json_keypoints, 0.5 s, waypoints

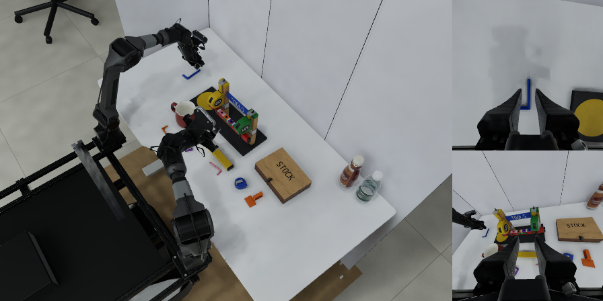R 247 -64 259, 85 22 -48, 11 -97 -23, 29. L 450 373 55, 26 4 -97, 15 -99 0, 24. Camera -151 -672 1291, 31 42 -85, 81 -59 0
{"right": {"points": [144.9, -90.6, 316.7, 243.9, -40.8, 264.6, 249.5, -88.1, 253.1]}, "left": {"points": [419.1, 368.2, 171.3, 453.2, 351.1, 55.4, 446.6, 394.7, 55.4]}}

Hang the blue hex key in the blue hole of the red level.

{"right": {"points": [144.9, -90.5, 316.9, 244.0, -40.9, 264.7, 249.5, -88.3, 253.1]}, "left": {"points": [433.2, 368.9, 130.1, 466.8, 352.7, 14.0, 460.3, 395.5, 14.2]}}
